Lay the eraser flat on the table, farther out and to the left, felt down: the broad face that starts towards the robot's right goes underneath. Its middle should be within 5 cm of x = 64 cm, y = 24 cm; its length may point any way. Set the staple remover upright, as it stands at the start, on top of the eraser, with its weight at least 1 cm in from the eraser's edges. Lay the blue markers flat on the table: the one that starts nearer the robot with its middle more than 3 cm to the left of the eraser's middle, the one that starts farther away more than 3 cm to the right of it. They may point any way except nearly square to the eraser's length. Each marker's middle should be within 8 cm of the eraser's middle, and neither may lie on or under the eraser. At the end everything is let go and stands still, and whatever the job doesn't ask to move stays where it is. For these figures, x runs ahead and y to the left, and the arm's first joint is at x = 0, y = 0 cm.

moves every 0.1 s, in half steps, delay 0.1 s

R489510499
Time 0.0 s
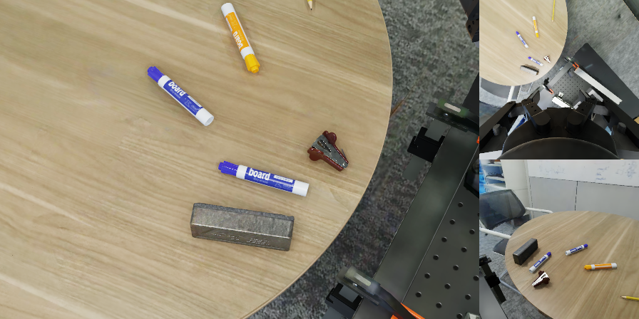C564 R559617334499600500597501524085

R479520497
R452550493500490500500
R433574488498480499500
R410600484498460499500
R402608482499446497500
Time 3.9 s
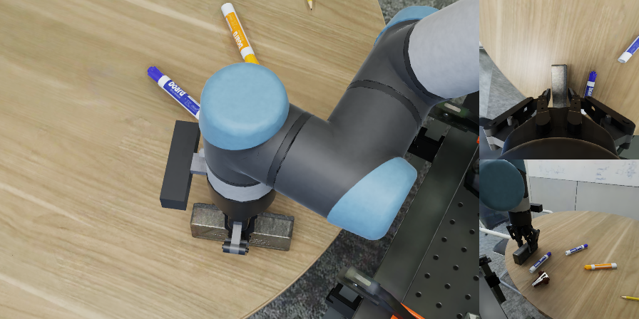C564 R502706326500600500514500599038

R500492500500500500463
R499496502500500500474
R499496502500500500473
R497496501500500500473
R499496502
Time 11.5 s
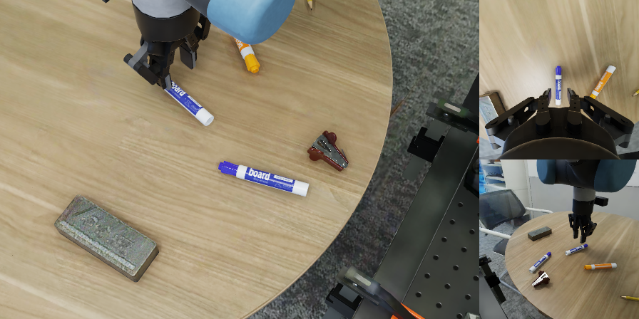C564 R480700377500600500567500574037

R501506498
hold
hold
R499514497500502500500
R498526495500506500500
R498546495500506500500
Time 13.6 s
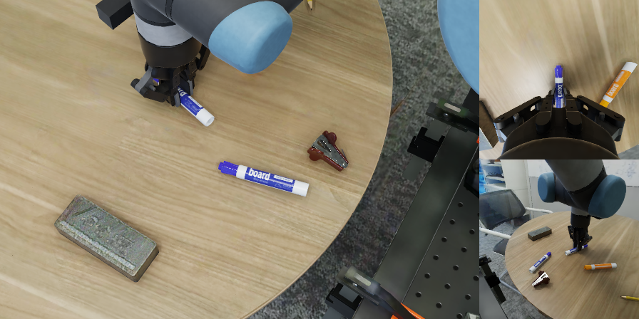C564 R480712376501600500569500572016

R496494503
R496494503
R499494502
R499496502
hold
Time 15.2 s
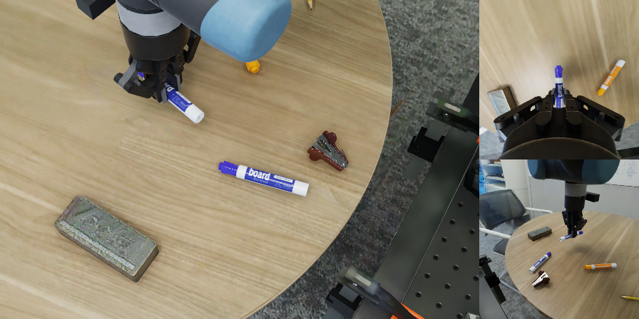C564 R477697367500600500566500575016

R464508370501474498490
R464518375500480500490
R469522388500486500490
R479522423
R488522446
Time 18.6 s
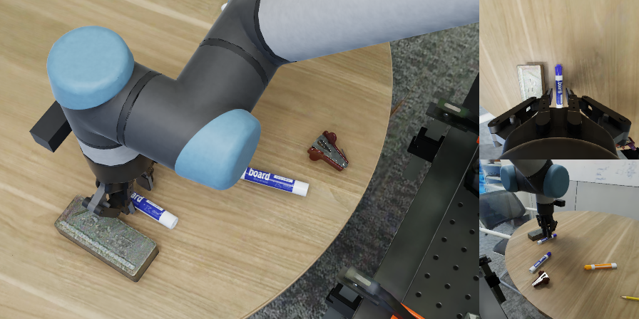C564 R469706336501600500553500585031

R543436512499494502500
R575462520500486500500
R593480524502478501500
R619500530502468501505
R631506531499462502505
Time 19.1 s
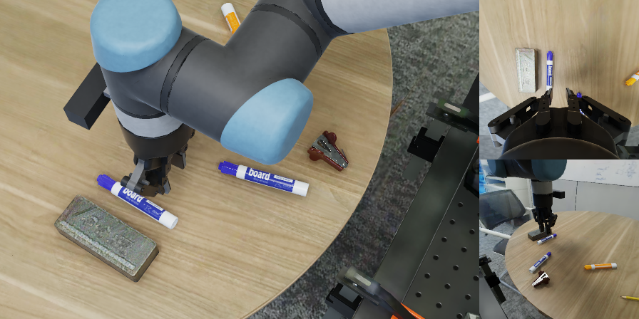C564 R483697339501600500544500590031

R627514532500468500505
R614516530499478502500
R578514522502490501500
R555510515
R521502508
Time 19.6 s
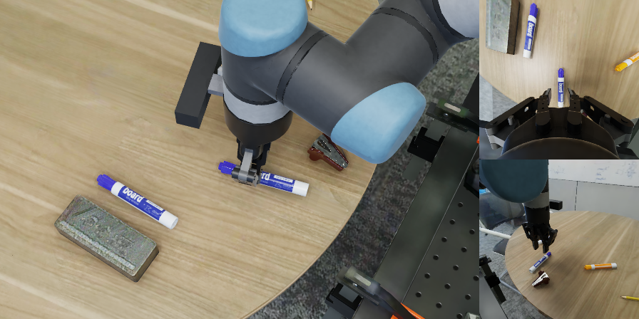C564 R507701345501600500526500597036

R509500504
R498496504
R498496504
R498496504
R498496504
R499496502
R499496502
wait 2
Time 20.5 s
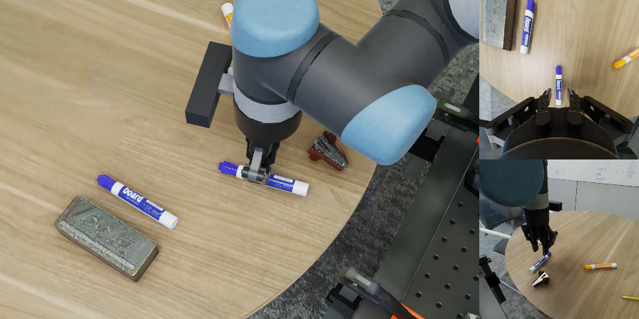C564 R509701345500600500526500597036

hold
R500512500500502500500
R499526497500504500500
R499546497
R502556496
R503552495
R503540495
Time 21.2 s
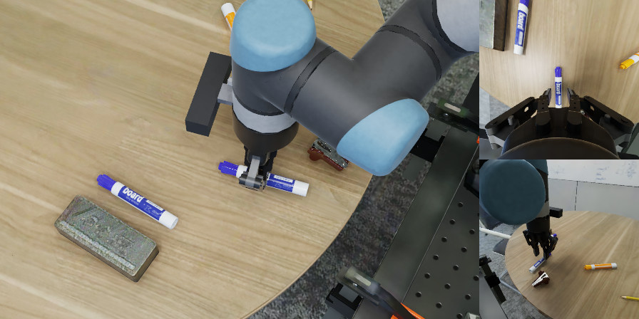C564 R509708346500600501527499596036

R504524495
R504518495
R504510495498502499500
R502508496
R502506496498502499489
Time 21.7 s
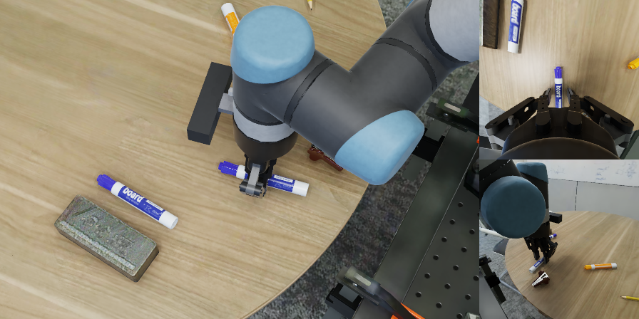C564 R509711345500600500527500596036

R502504496500502500489
R502502496500502500465
R502496496500500500475
R501496498498500499477
R501498498500500500484
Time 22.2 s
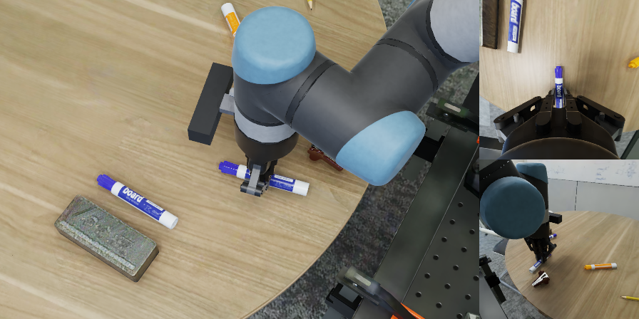C564 R509711345500600500528500596016

R500500500500500500484
R500500500500500500484
hold
R500486500
R499470502
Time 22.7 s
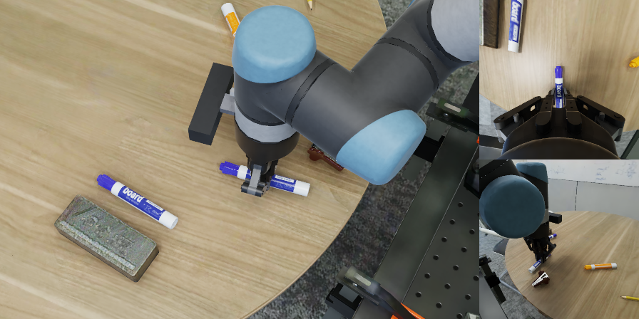C564 R509711345500600500528500596016

R489442495
R478422490
R447428472
R424444459502504501490
R392476438502512501490
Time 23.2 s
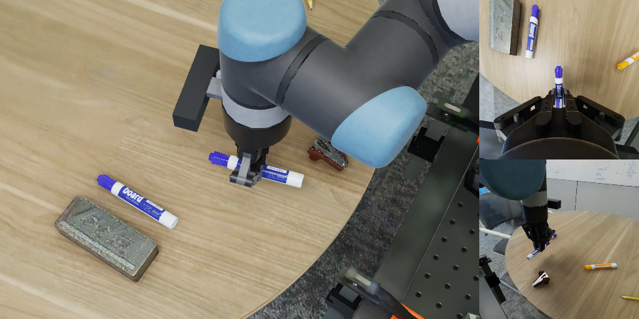C564 R502698341500600500529500596016

R381490430500520500490
R369504422500526500490
R369504422500530500490
R368508419500530500490
R370510420500526500490
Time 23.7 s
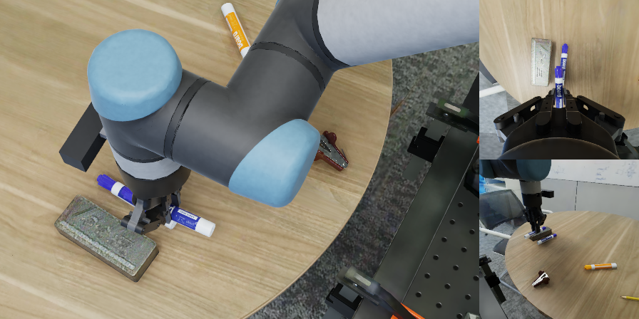C564 R474697324500600500547500588016

R382516426500516500490
R392520433500510500490
R425520453
R447516466
R479510483
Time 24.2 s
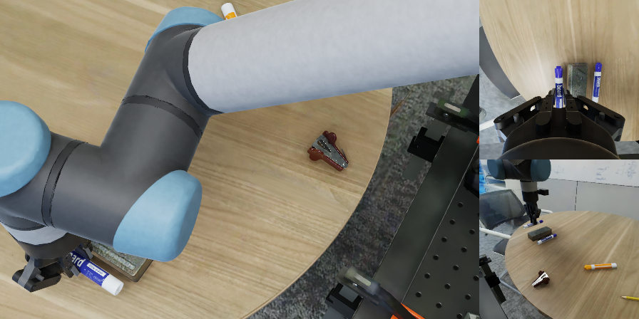C564 R453700312500600500554500584016

R491506491
hold
hold
R501514498
R501524498
R500540500
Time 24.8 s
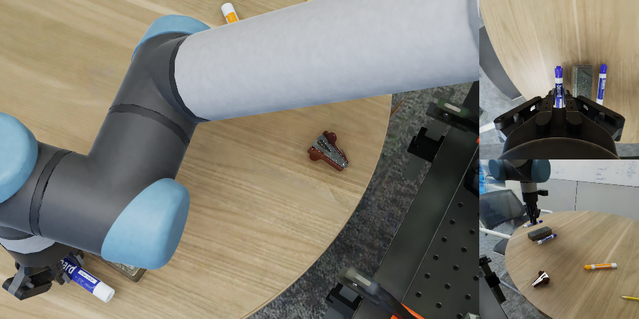C564 R451703311500600500554500584016

R503548499
R503546499
R503534499
R503520499
R503514499
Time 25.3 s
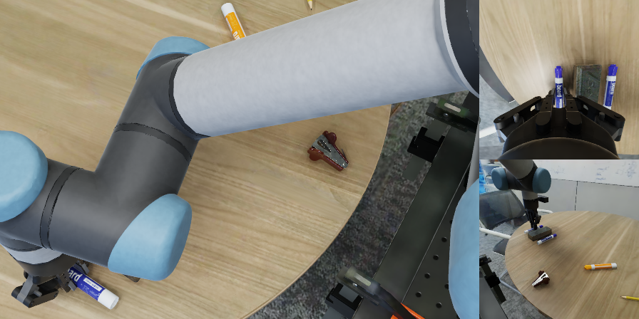C564 R451710311500600500554500584016

R503508499500502500514
R503506499500502500514
R503504499501500498514
R503504499499500497507
hold
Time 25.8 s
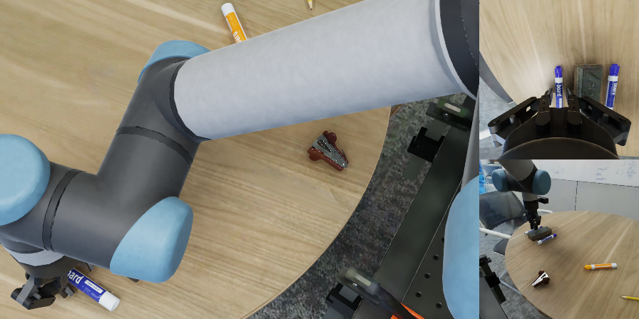C564 R452711311500600500554500584030

hold
hold
hold
R500486500
R500472500
R503440504
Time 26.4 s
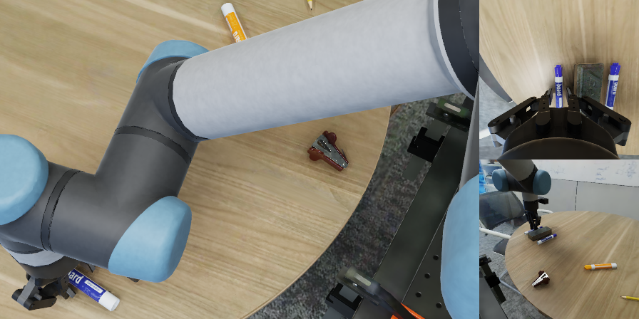C564 R452711310501600500554500584031

R506414507
R535412523
R562430538
R599464558
R613480569501502503500
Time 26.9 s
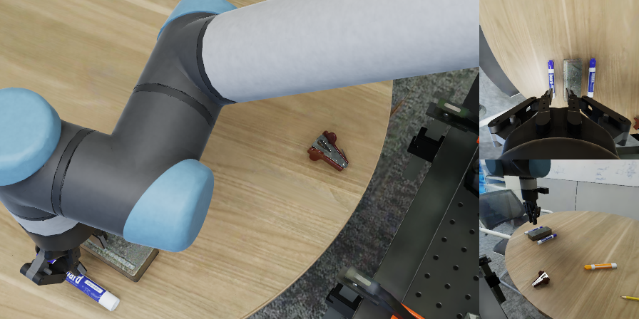C564 R460697315501600500555500584031

R628496576501504503506
R628498576501506503506
R626498575500508500512
R626498575500510500507
R626498575500510500512
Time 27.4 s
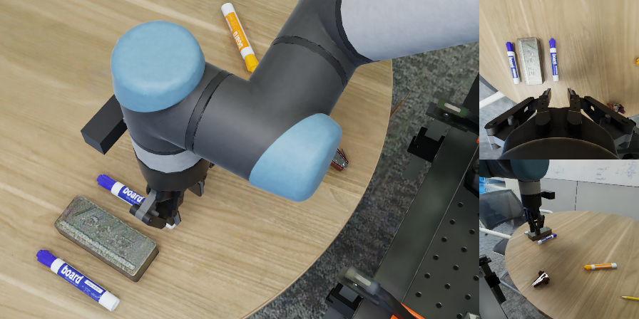C564 R490697332501600500559500581043

R628500574502508501506
R628504574502506501508
R626506575502506501500
R616510568
R606510561
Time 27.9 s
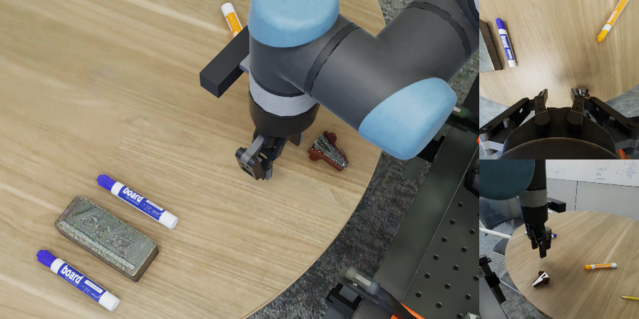C564 R516698347501600500563499577052

R572508543
R550504530
R520500514
R511498505
R501496503
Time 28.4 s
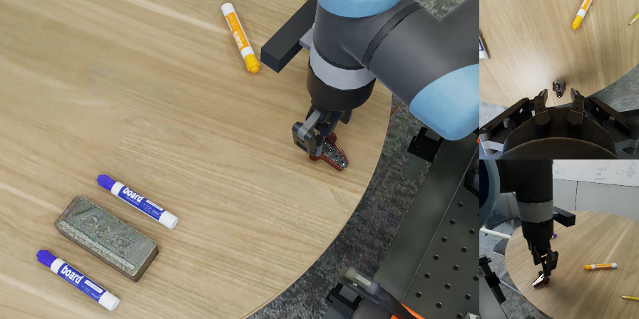C564 R529700355501600500564500577052

R500496500
R499496502
R499496502
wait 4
R501512498
R501526498
R501550498
R501562498
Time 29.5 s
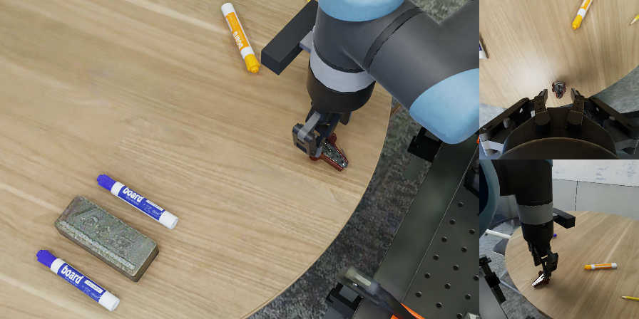C564 R529703355500600501563499577052

R502556496
R503542495
R502524496
R504518495
R502510496
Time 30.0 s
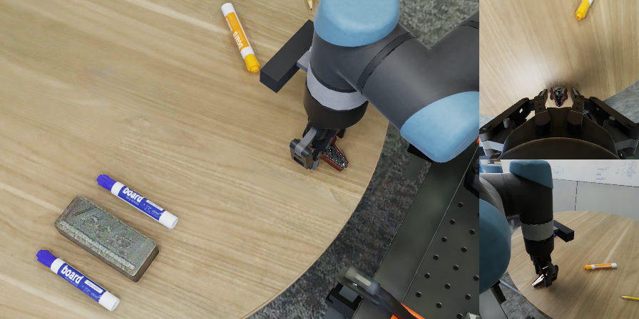C564 R529711355500600501563499577052

R502508496
R501504498498500499492
R501502498498500499492
R501500498498500499460
R501496498500500500460
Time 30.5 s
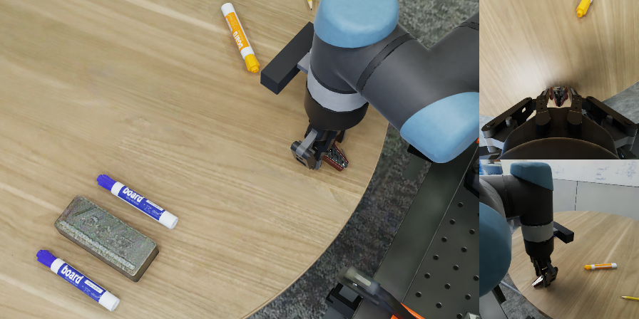C564 R529712355501600500563500577042

R500496500500500500460
R498496499500500500466
R498500499500500500466
R498500499499500502466
hold
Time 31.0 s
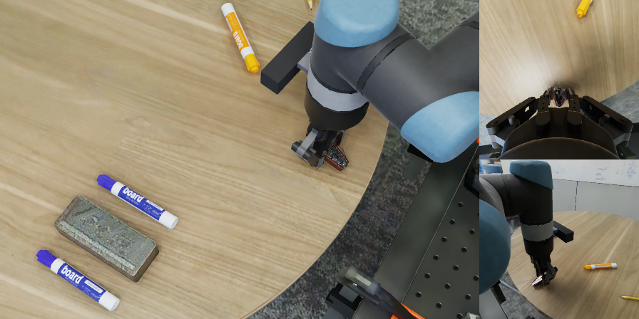C564 R529711355500600500563500577034

R501488498
R501474498
R491444496
R480424491
R446426479
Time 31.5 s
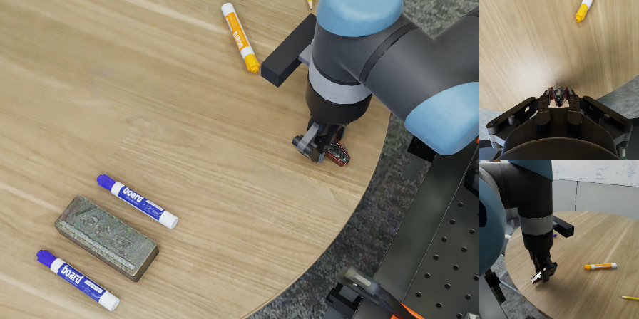C564 R529705354500600500563500577034

R420442468
R386468457500498500490
R374482449500494500490
R362494445500492500490
R363496444500490500490
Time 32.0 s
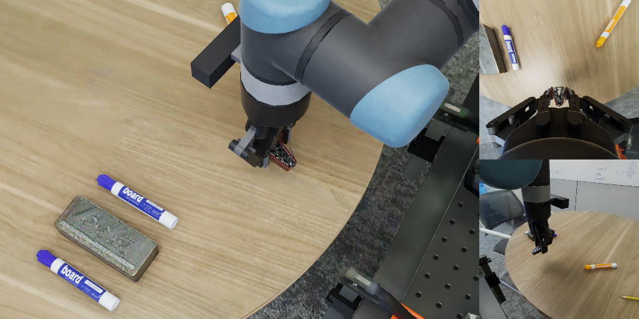C564 R508696346500600500561500579034

R363496444500490500490
R364496442500488500490
R366500443500490500490
R365504444500492500490
R376512450
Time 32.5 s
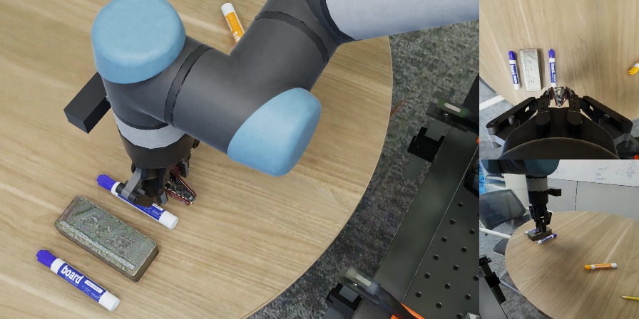C564 R477694333500600500554500584034

R387518453
R423520466
R449516478
R480510491
R489506495
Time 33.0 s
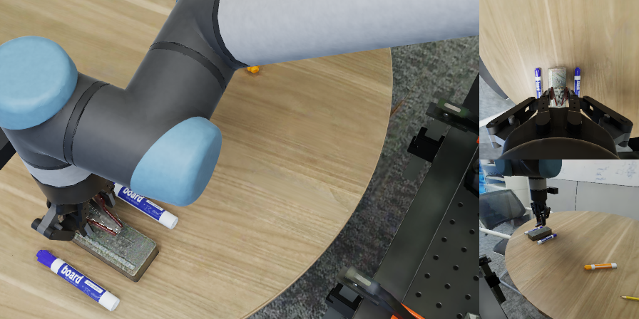C564 R458697325500600500553500585034

R499504497
hold
hold
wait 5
R500512500
R500524500
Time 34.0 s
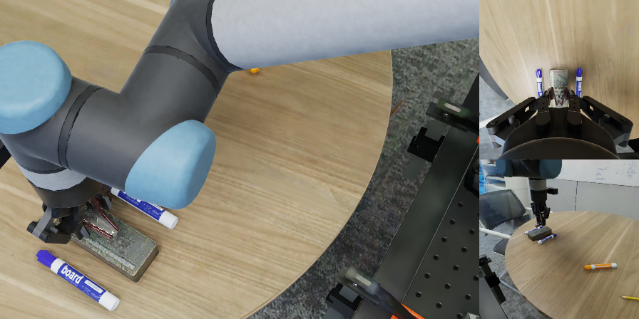C564 R458698325500600500554500584034

R501532498
R503530499
R503522499
R503516499
R503510499500502500517
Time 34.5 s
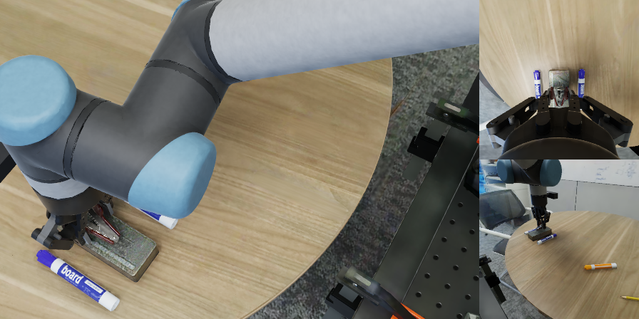C564 R457703325500600500554500584034

R503506499500500500517
R503502499500500500517
R503502499499500497510
R503502499
R503502499
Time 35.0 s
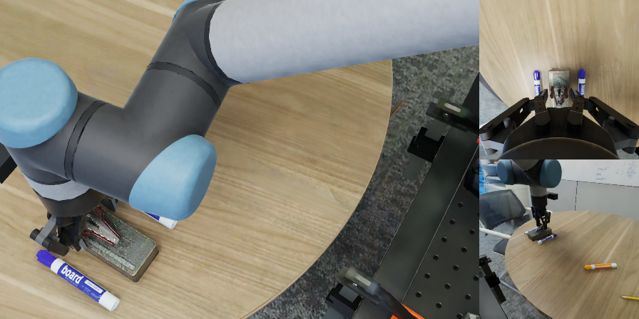C564 R457704325500600500554500584051

hold
R502484501
R502470501
R504434497500500500508
R506408496502500501508
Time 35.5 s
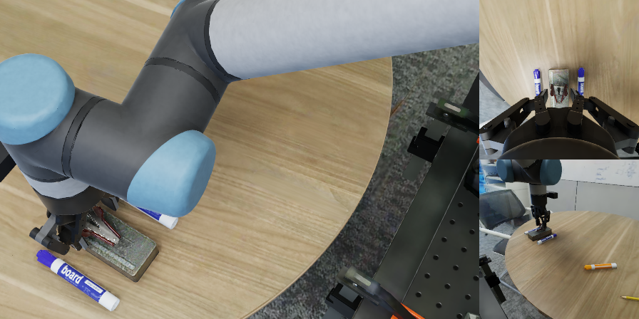C564 R458701325501600500554500584051

R515390492501500503531
R521394488501500503524
R525420485499500502525
R521440488500500500514
R512470493
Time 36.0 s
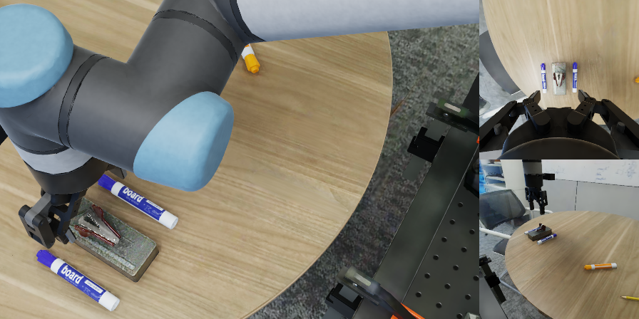C564 R462682322500600500554500584084

R506484496
R501496498
hold
R500496500
R500496500
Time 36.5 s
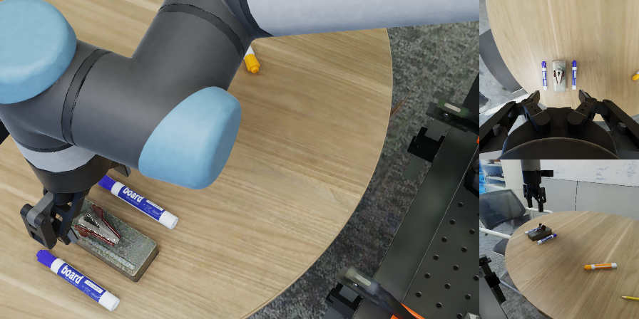C564 R463679321500600500554500584085

hold
hold
hold
hold
hold
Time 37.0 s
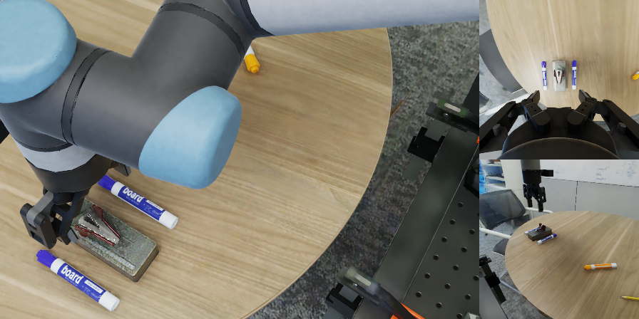C564 R463679321500600500554500584085

hold
hold
hold
hold
hold
